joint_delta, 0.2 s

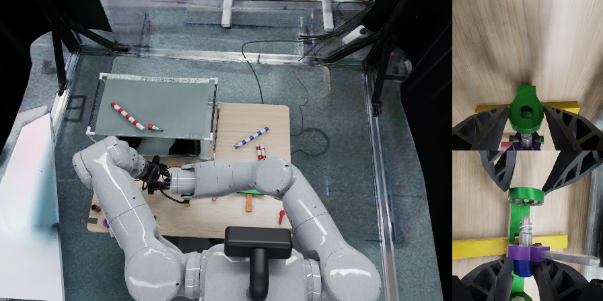R joints -12 -114 -35 -63 85 50 -8, 348 219 68, 28 13 -95, 96 3 29, 21. L joints -11 -57 94 -76 111 38 25, 351 294 55, -1 -50 -87, 100 -2 0, 34. Camera -23 53 1304, 38 2 -92, 5 -100 0

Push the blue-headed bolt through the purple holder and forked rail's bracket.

R488496500512500491493488 L500500500500500500500488
